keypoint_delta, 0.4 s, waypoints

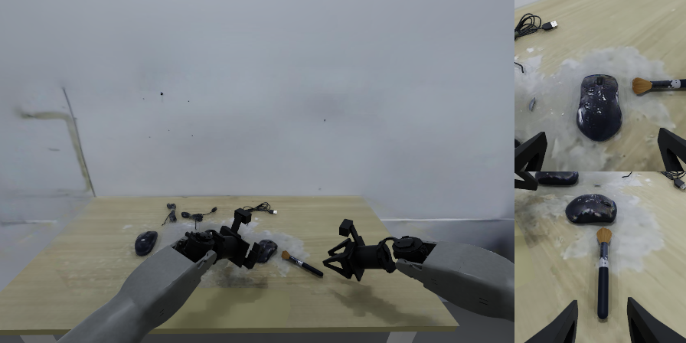R 209 541 531, -70 53 48, 57 0 82, 39. L -20 535 576, 55 53 65, 76 0 -65, 89. Base. Camera 624, 0 45 89, 100 -1 0

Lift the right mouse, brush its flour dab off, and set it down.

done
